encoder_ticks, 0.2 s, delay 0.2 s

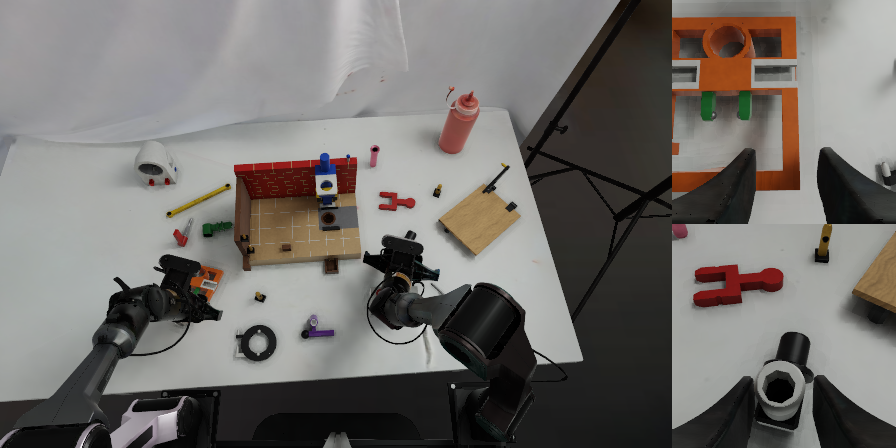R joints 50 112 -38 85 -48 -30, 340 -171 53, 77 -27 -58, -30 -95 4, 34. L joints 3 74 -28 -11 35 27, 217 288 81, 24 -8 -97, -29 -96 1, 34. Camera -7 -10 940, 42 0 -91, -3 -100 -1
2616,3325,1612,3010,1499,1703,34,2078,2896,1731,1924,2450,2352,34

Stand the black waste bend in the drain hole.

2608,3322,1605,3011,1505,1698,0,2078,2896,1731,1924,2450,2352,35
